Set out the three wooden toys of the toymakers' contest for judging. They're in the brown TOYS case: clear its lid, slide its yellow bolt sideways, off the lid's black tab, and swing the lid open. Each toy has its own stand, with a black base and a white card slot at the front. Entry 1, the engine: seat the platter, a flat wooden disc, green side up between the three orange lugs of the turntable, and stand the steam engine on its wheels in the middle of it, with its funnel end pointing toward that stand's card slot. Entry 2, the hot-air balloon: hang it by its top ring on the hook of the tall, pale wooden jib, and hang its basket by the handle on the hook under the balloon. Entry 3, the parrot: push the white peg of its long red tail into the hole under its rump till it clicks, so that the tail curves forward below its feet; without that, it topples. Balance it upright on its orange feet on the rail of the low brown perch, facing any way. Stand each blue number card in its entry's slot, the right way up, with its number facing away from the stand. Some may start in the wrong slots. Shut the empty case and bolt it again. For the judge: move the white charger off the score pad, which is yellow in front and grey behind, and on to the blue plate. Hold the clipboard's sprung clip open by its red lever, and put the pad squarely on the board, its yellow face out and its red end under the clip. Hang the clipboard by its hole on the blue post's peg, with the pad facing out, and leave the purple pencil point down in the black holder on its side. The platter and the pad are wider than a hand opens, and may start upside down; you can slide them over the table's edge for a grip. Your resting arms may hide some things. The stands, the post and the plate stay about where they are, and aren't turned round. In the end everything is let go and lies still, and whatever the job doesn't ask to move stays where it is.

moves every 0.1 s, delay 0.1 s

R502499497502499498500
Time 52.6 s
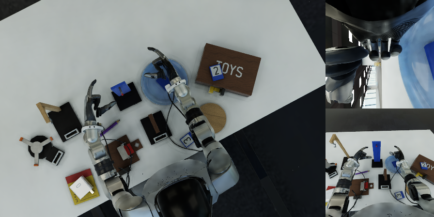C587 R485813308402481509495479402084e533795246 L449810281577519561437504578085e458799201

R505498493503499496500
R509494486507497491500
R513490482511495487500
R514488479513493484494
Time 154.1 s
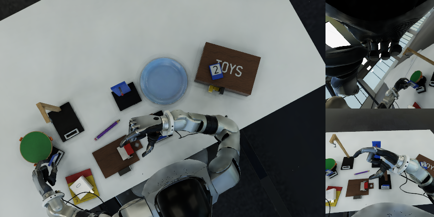C587 R477764236454511412581546463066e551792250 L401815222536547580411492545007e451791172

L502500500
hold
hold
hold
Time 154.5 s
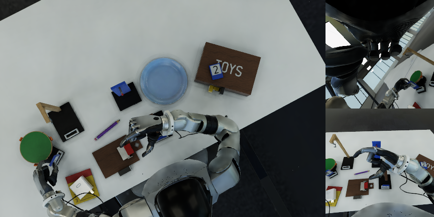C587 R477764236454511412581546463066e551792250 L402815222537548579412492546007e451791172

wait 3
L500500501500502500497
L500499502500503501497
L500499502499504501497
L501500502499503500497
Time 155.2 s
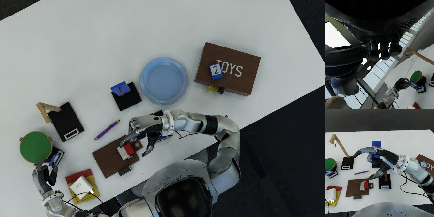C587 R477764236454511412581546463066e551792250 L401815222539548578413492548007e450791172

hold
L500502501
L499504501
L499508501
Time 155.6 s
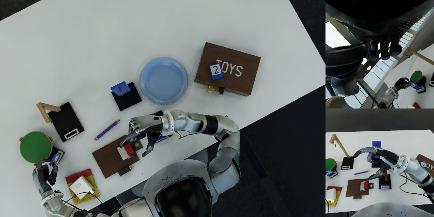C587 R477764236454511412581546463066e551792250 L402815223541549577414492550007e449790173

L500510500
L500510500
L500509500
L500509500
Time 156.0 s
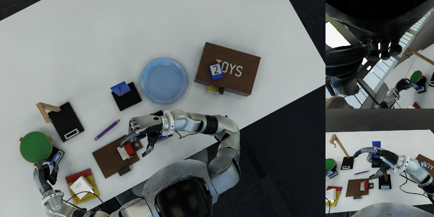C587 R477764236454511412581546463066e551792250 L401818223541548577414492550007e448790175

L500509500
L501508500
L501507500
L501505500
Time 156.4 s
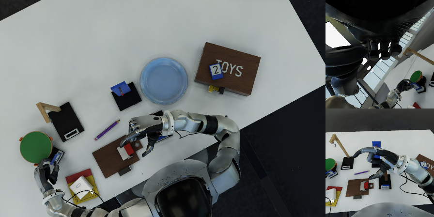C587 R477764236454511412581546463066e551792250 L401820223540548578414492550007e447790177

L501504500
L501503500
L501503500
L501503500
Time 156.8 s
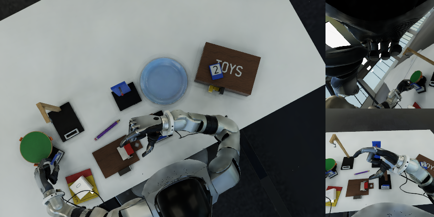C587 R477764236454511412581546463066e551792250 L401820223540548578414492550007e447790177

L501502500
L501502500
L501502500
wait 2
R504498506501502500500 L501501500500501500514
R507497511501505500500 L501501500500501500510
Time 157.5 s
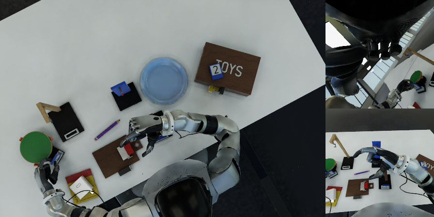C587 R477764236454511412581546463066e551792250 L401820223540549578414491550007e447790178

R514494523502511499500 L501501500500500500515
R519492530502515498500 L499497501502500501511
R517492526502513499500 L499496502502500501507
R517493526502513500500 L499497500
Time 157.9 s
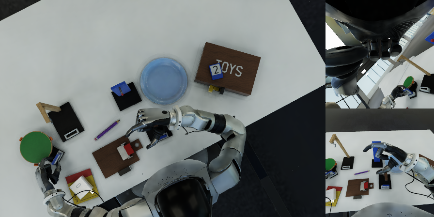C587 R482763244443514419577545454066e557790250 L402822223542549576414493551018e447790178

R519495530502514499500 L499498499
R519496530502514499500
R519497530502515499500 L499497498
R521499532503516499500 L499494496
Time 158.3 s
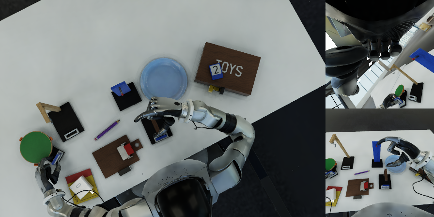C587 R488762254430517431568545442066e564788248 L402821223541548577414492551019e447790178

R519499530503515499500 L498492497
R520500532503515499500 L498486494500500501510
R521503534503516498500 L498481490499500501510
R520505532503515498500 L498480490499500502506
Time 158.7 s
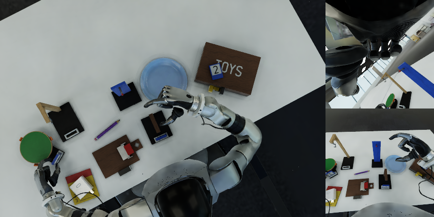C587 R495763265419519445558544431066e569787245 L402818220541550576414493551026e448789174

R519506533504515498500 L500479490497502503516
R521509535504517498500 L504480487494502505516
R520509533504516498500 L505481487494503505509
R521511532504516498500 L509485488492504507516
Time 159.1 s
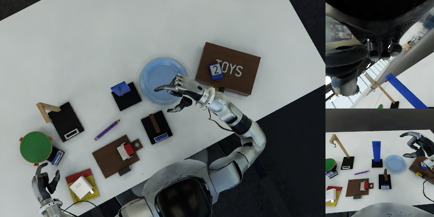C587 R501766274412522458547545424066e572786242 L403813215541555573415493553039e450788167

R521512533504516497500 L511488486489504509515
R519512529503514497500 L511492486489503509509
R515510524503511498500 L512494486488504511516
R513509520502509499500 L514496483486505512516
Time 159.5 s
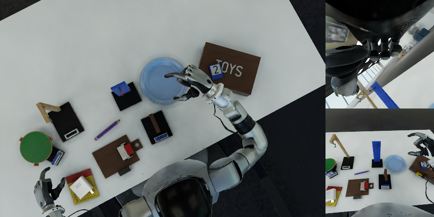C587 R507770283407525474535546419066e573787240 L407810210540567563419494558055e454784159

R509506513502507499500 L517501478483506513522
R506502507501504499500 L518504478482505514516
R503499503 L517508478483505514510
R502499502 L515510479484505513500
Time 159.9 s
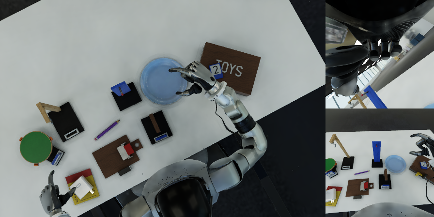C587 R509772287406526480531547417066e573787240 L414812203534583545425496566079e459780153

R502499502 L509508484488503510500
R502499502 L508508487490502508500
R502499502 L506508488492501507500
L506509487492501506500
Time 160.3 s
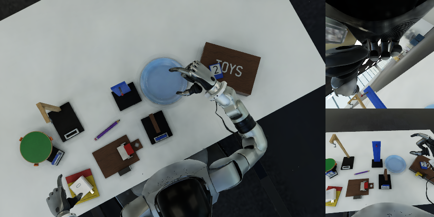C587 R509772287405526480530547417066e573787240 L419815199527591531429497570080e464778149

L505509488493501505500
L505508489494501504500
L503505491495500503500
L502505492496500503500
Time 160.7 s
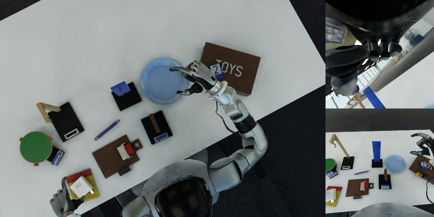C587 R509772288405526481530547417066e573787240 L421817197523594524431498572080e466778148

L502506491496500503500
L503507490495499503500
L503506491495500503500
L501504493497499502500
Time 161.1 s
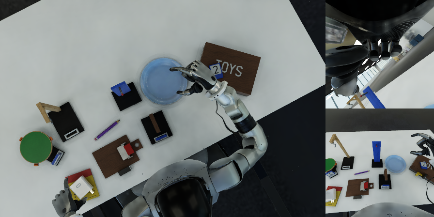C587 R509772288406527481530547417066e573787240 L422819195521596520432499573080e468778148

L500503493
L500502494
L500501494
L499501494
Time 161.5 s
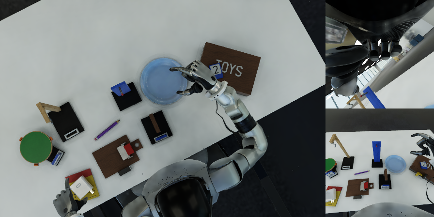C587 R509772288406527481530547417066e573787240 L422819195520596519432499574080e468778147

L499501494
L499501496
L498500497
L499500498
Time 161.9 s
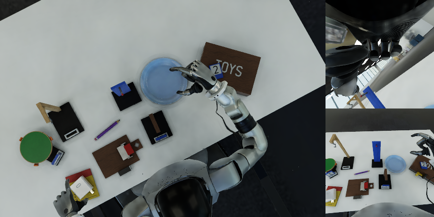C587 R509772288406527481530547417066e573787240 L422820194520596519432500573080e469778147

hold
hold
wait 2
L500503500
L501507501
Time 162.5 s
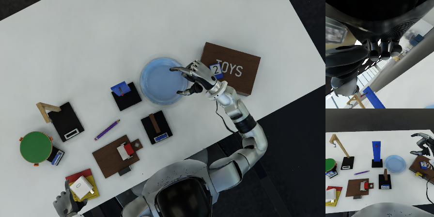C587 R509772288406527481530547417066e573787240 L422820194519596519431500573080e469778147

L502513502
L504519504
L505519504
L505518504
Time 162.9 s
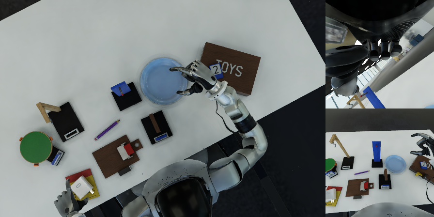C587 R509772288406527481530547417066e573787240 L422825194519596519431499572080e469780148

L504512504499501500493
L504509504499501500493
L503505503500501500494
L502502503
